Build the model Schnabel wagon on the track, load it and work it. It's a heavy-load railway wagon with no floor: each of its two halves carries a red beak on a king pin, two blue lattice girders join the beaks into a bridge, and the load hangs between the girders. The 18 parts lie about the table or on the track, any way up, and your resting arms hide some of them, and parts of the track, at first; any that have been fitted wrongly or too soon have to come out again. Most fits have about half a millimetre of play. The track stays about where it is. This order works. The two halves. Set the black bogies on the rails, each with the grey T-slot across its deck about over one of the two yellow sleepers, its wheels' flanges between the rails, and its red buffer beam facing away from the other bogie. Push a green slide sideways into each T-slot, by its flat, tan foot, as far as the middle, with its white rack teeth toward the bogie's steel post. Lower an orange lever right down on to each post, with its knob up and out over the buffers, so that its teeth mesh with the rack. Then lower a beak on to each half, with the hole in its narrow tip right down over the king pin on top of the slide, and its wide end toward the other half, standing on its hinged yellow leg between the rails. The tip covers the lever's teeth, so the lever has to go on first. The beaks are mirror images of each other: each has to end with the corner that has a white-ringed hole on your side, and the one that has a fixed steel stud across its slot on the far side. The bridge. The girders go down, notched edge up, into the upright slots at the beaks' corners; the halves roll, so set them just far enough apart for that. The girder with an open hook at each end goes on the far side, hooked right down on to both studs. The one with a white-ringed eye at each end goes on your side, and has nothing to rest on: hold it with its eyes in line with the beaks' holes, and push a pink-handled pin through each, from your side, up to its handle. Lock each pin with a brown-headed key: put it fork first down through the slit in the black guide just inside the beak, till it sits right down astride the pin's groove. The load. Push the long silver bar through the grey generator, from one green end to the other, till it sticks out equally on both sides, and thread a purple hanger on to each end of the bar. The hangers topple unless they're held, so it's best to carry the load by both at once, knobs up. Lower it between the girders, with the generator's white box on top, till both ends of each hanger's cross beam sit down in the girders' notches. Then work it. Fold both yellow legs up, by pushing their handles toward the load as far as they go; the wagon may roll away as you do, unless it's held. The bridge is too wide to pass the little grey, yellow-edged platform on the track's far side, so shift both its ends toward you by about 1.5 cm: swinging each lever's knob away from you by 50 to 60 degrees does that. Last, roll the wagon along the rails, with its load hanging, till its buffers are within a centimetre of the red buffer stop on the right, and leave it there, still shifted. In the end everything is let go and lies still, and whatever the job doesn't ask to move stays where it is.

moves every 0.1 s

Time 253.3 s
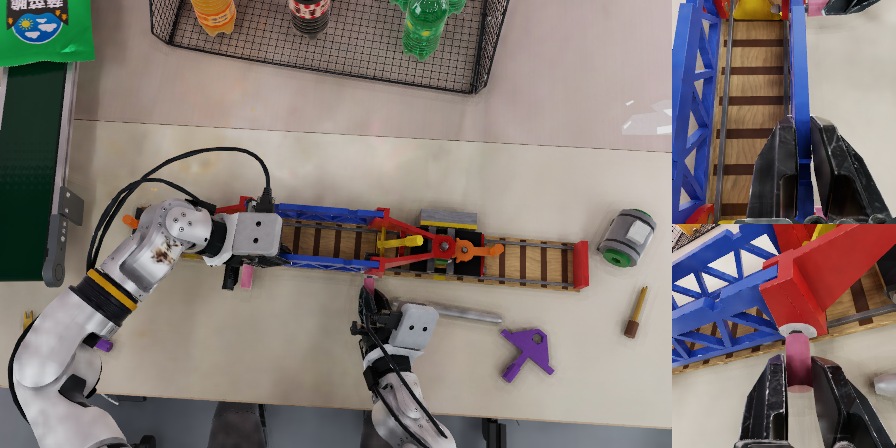C575 R511708284480544587587549495014e539691200 L484700292572569493491500400008e428659256

L499502499
L499502499
L499502499
L499502499500500501517
L499502499500500501517
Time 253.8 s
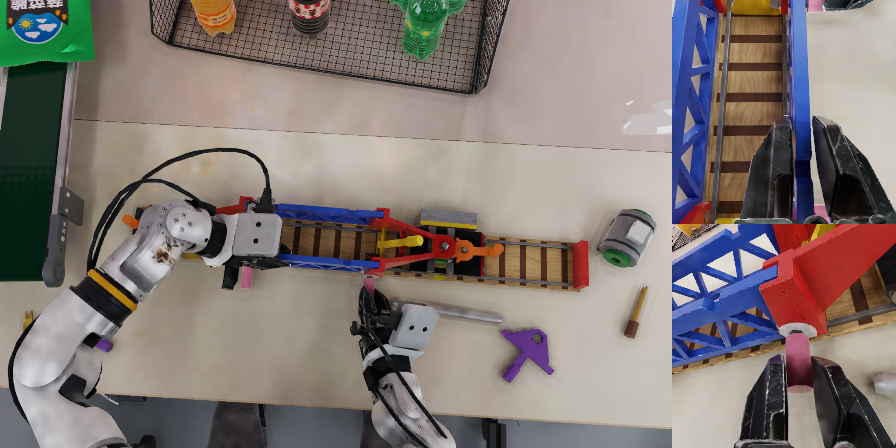C575 R511708284480545587587549495014e539691200 L484702292570571493492498400017e428659256

L500500500500500500512
L503495502
L503495502
L502495502
L495489502
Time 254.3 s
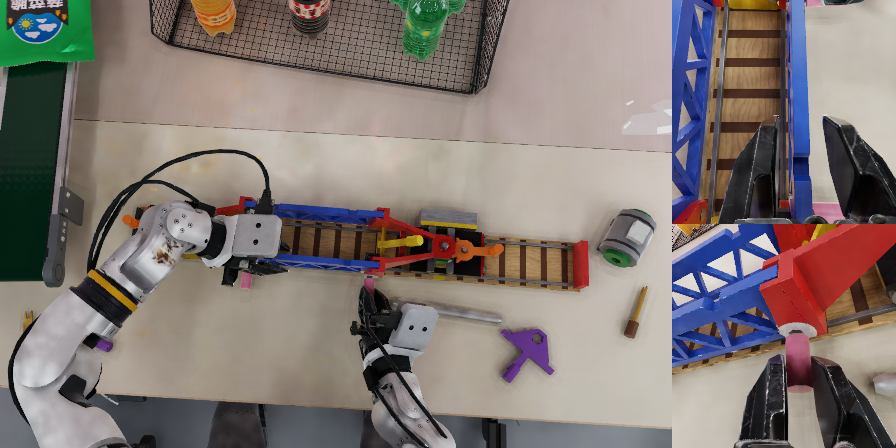C575 R511708284480545587587549495014e539691200 L483701292570571493492499400023e427659256

L489483502
L485479500
L487477499
L491484499
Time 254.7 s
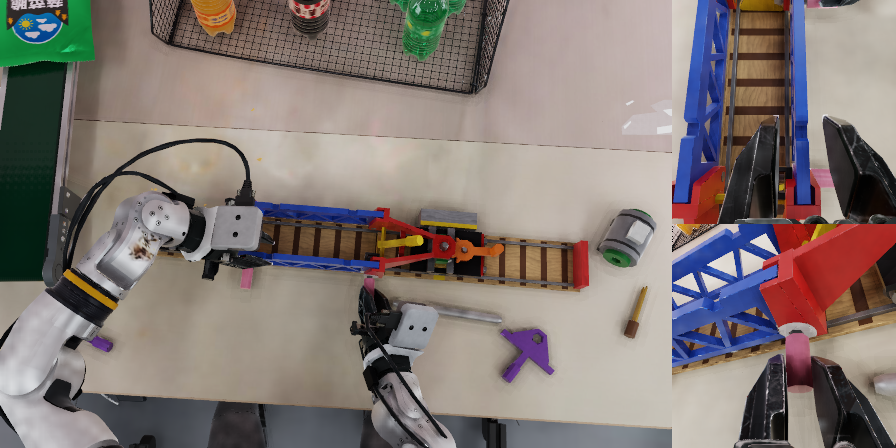C575 R511708284480545587587549495014e539691200 L478695293570571494492500400023e425656255

L497492499
L500498498
hold
hold
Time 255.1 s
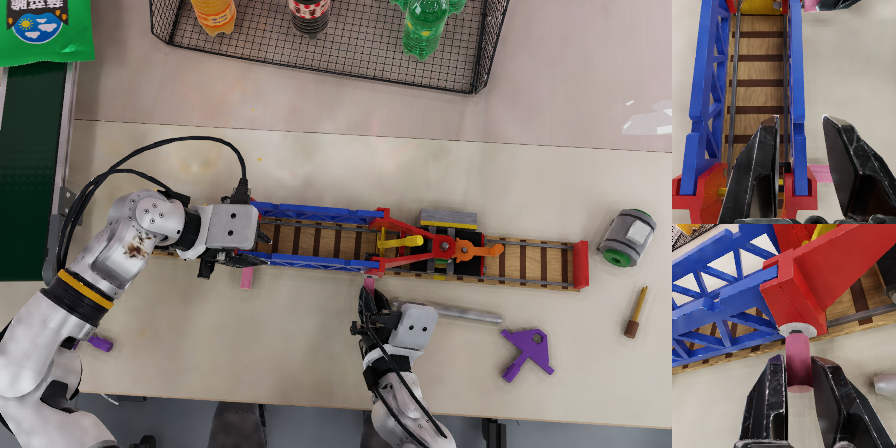C575 R511708284480545587587549495014e539691200 L478694293571571494492500400023e424655254

R499499502501502500490
R498498504503504500490
R499500504502504500490
R501502504
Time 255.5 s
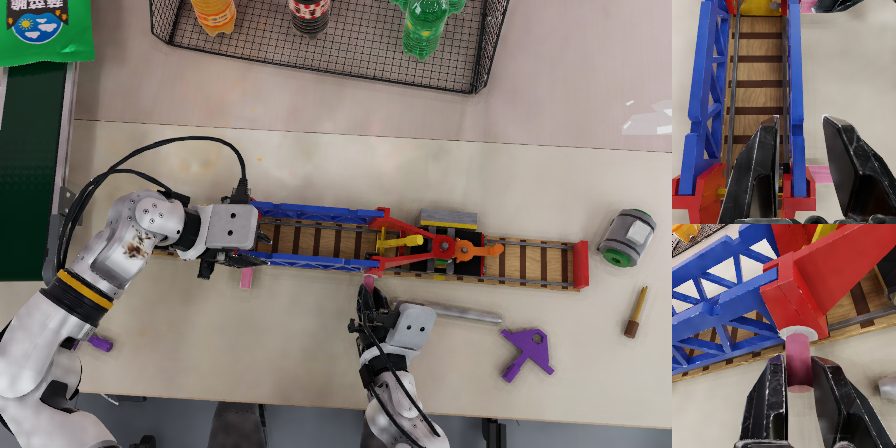C575 R510708285483543588587549492014e537692200 L478693293571570494492499400023e424655254

R502501502
R504501502
R503500502
R503498502
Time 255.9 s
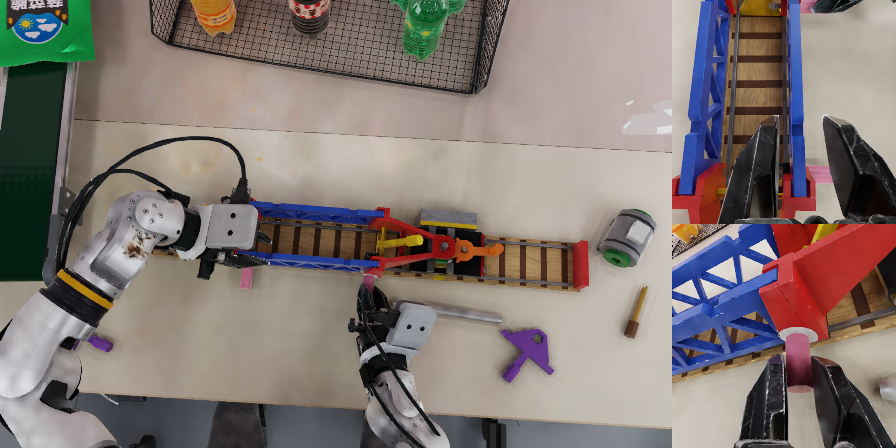C575 R510708285483543588587549493014e537692200 L478693293571570494492499400023e424655254

R500500500
R500500500500500500490
hold
hold
R500500500500500500514
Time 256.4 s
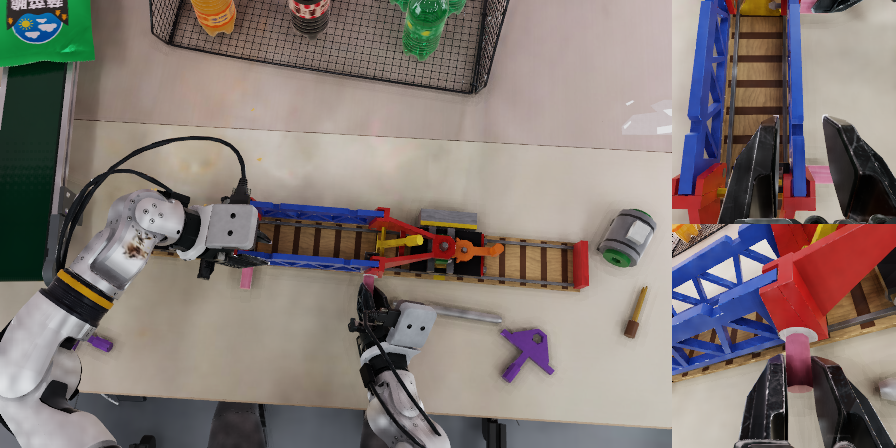C575 R510708285483543588587550493014e537692201 L478693293571570494492499400023e424655254

R500500500500500500512
R500500500500500500509
hold
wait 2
R502497493
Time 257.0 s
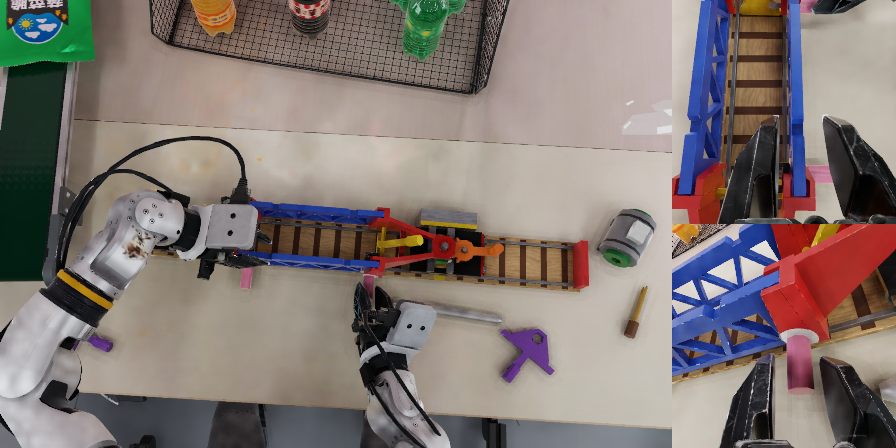C575 R511708285483543588587550493024e537691200 L478693293571570493492499400023e424655254

R503494488
R503492486
R501494492
R502492489
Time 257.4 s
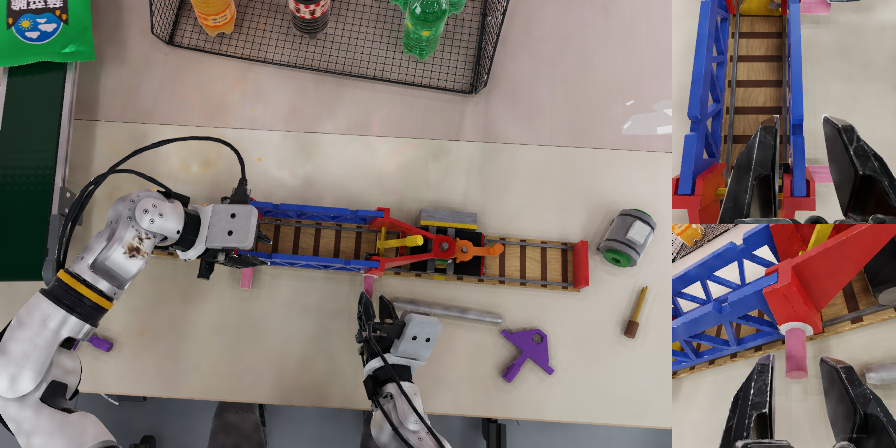C575 R512706281483543589587550493024e539690197 L478693293571570493492499400023e424655254

R503489484
R502491487
R500495494
R499499498
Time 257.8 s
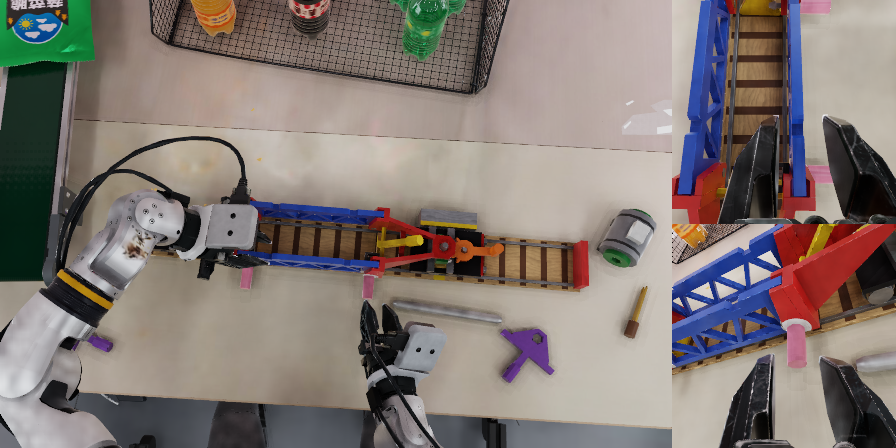C575 R512703278483542589587549493024e539688194 L478693293571570493492499400023e424655254

R499501498
R499502498
R499502498
R500502498
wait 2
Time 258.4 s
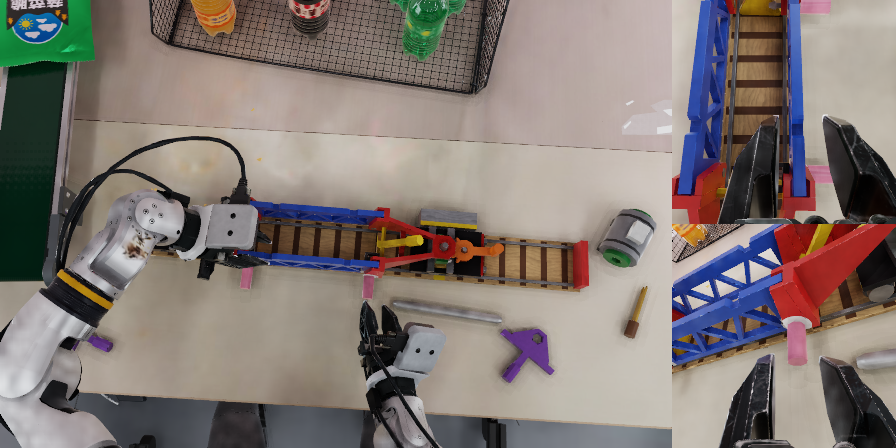C575 R512703278483543589587549493024e540688194 L478693293571570493492499400023e424655254

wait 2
R507501501501500494506
R514502501502499488506
R523502502503498479500
R531501504505498474500
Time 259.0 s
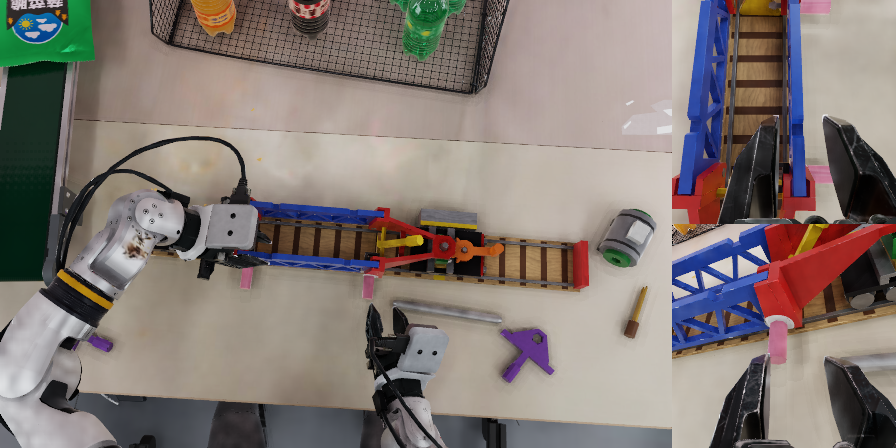C575 R517704277487545588593536496030e544687194 L478693293571570493492499400023e424655254

R536498505507496468500
R540494506509495465500
R539490506509492463500
R537487506510491463500
